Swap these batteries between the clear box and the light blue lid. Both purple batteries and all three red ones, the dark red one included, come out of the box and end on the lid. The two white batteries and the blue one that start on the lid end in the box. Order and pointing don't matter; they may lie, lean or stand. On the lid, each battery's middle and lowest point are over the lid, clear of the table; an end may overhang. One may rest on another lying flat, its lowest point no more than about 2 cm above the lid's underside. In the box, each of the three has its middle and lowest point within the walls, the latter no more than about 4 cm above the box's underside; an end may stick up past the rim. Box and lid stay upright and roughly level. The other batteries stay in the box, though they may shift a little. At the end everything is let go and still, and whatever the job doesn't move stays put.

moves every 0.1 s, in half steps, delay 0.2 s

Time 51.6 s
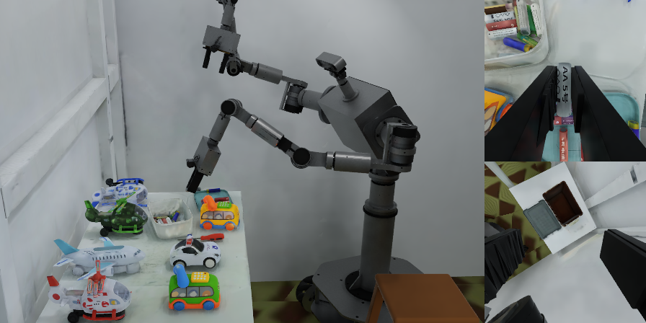C520 R466600808472595487413482547072e488593842 L455672652457590491479500598013e547641652

L473498377500496504500
L480504405500496504500
L485506426499496504500
L491506460
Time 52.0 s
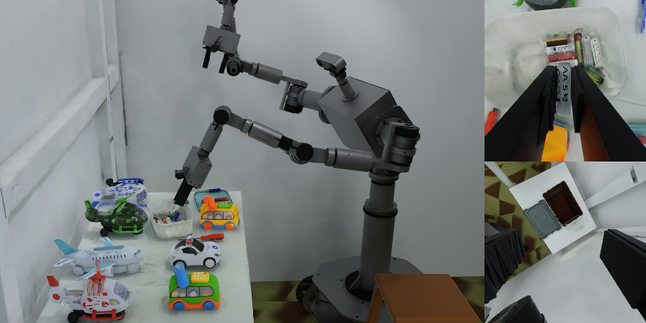C520 R466600808472595487413482547072e488593842 L448672623454588489476500597013e548634641

L499506487499498502500
L500504496
hold
hold
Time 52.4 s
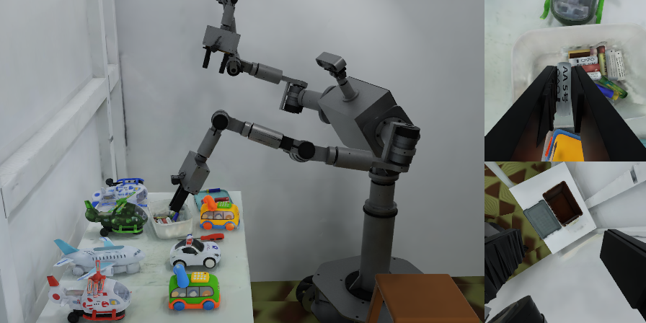C520 R466600808472595487413482547072e488593842 L447673618453587488475500597013e548632639

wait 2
L500510500
L500520500501500498500
L503536499e499510502
L504542501501500496500
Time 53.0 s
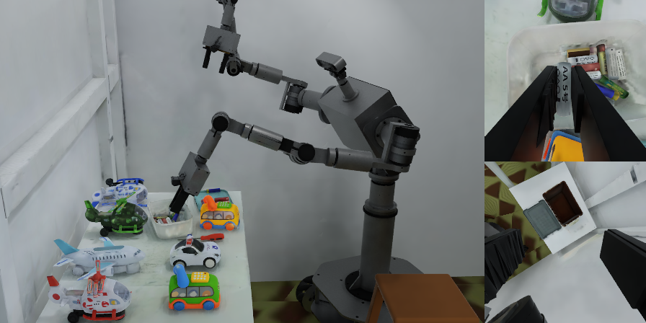C520 R466600808472595487413482547072e488593842 L447674618453587488475500597013e548634639

L503544499e499514504
L502540501500500496500
L502534501e499512502
L502524501
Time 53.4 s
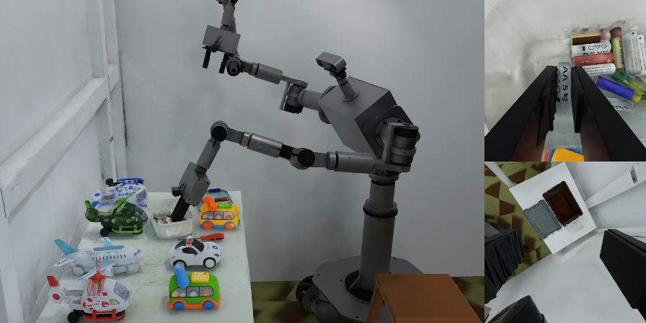C520 R466600808472595487413482547072e488593842 L448683617455589488475500597013e548638638

L500514500
L501508498
hold
hold
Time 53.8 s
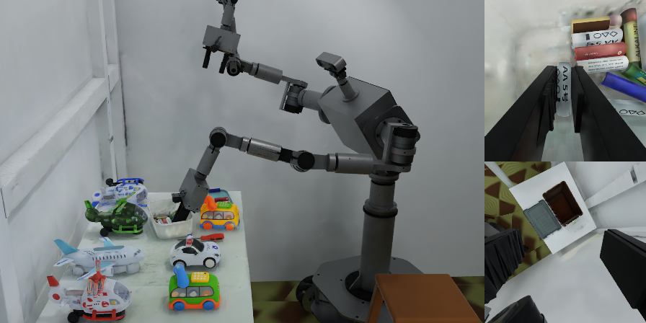C520 R466600808472595487413482547072e488593842 L448687618456589488475501597013e548640639

hold
hold
L500500500500500500514
L500500500500500500508
hold
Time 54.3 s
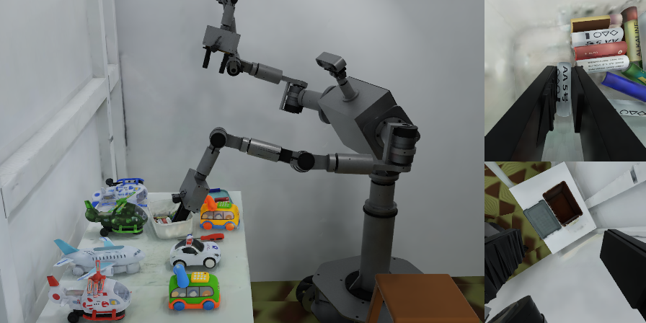C520 R466600808472595487413482547072e488593842 L448688618456589488475501597018e548641639

hold
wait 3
L502488501
L506478502
L505456504500496504500
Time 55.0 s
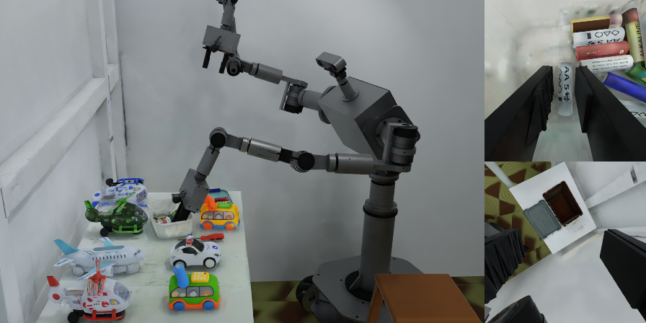C520 R466600808472595487413482547072e488593842 L448687618456589488475501597021e548641638

L504436506499494508500
L484442515496494511500
L464454523495490513500
L462478522495490513500
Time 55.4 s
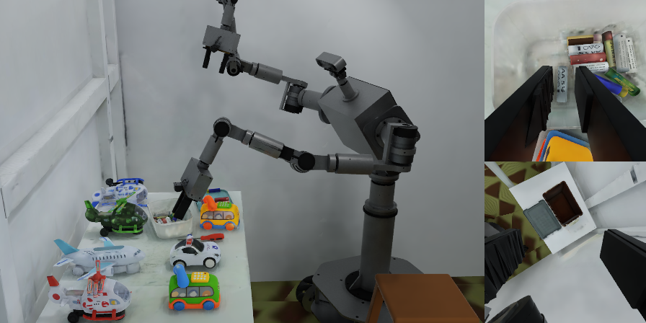C520 R466600808472595487413482547072e488593842 L448677619453587486472500596021e548640638

L463496518494492515500
L479506509497494509500
L495508502498494506500
L498504499
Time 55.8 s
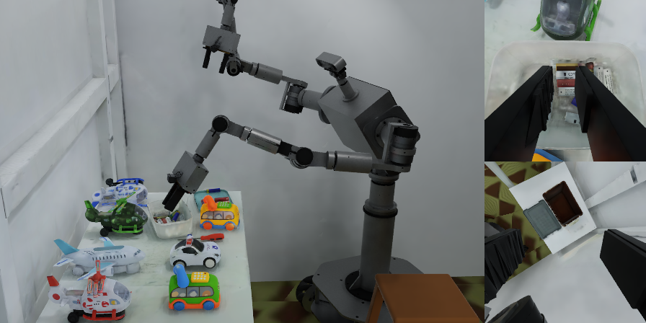C520 R466600808472595487413482547072e488593842 L441674623446582480465500594021e548639643

hold
hold
hold
L500510494500500500538
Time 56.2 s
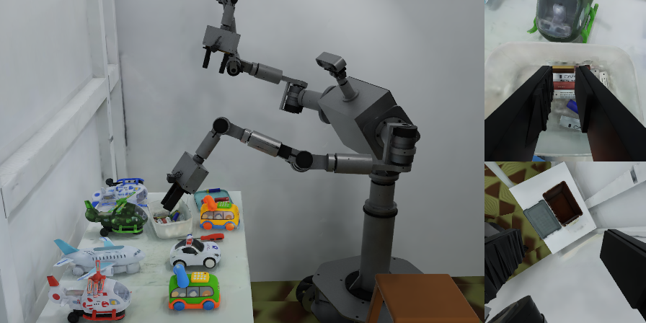C520 R466600808472595487413482547072e488593842 L440674624444580479464499593021e548642643

L500520489500500500538
L496532488500498500512
L492540486
L493538491
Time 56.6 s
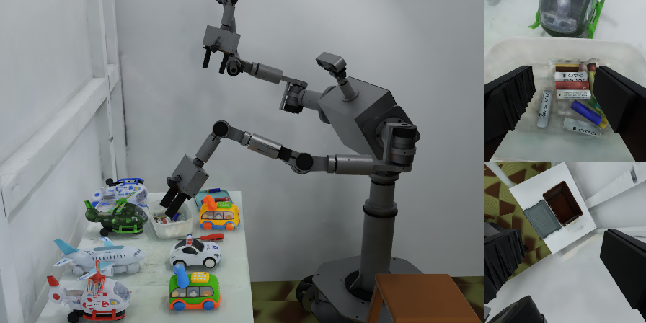C520 R466600808472595487413482547072e488593842 L439677622444580478463500593059e548643642

L493532495
L494522498e497490509
L496512499e497488508
L499506497e499490504
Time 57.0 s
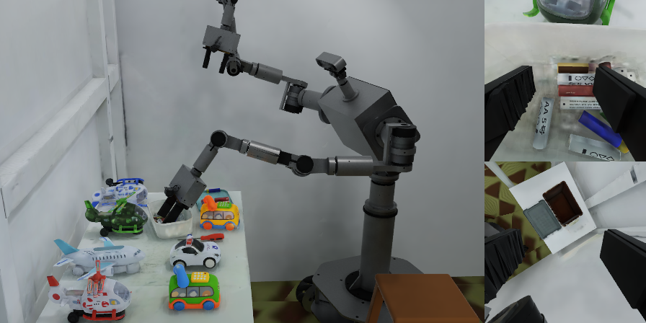C520 R466600808472595487413482547072e488593842 L438684620444580477462500593059e548645642

L502502494e500494500
L509502482e502502490
L512500473e504508484
L510500472e504504484
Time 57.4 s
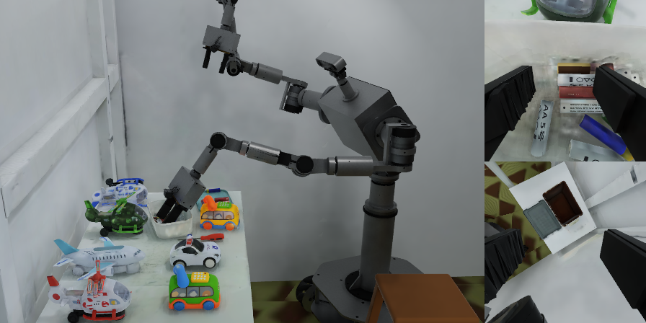C520 R466600808472595487413482547072e488593842 L438684619443579478463499593059e548646642

L509502476e503502486
L506502485e500498494
L502500494e498492499
L500496500e497488503
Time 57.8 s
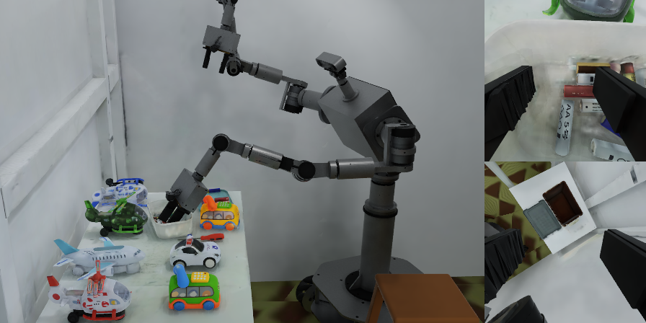C520 R466600808472595487413482547072e488593842 L440684614443579478463499593059e549648638

L500494500e497486503
L498490510
L497486520
L497492526
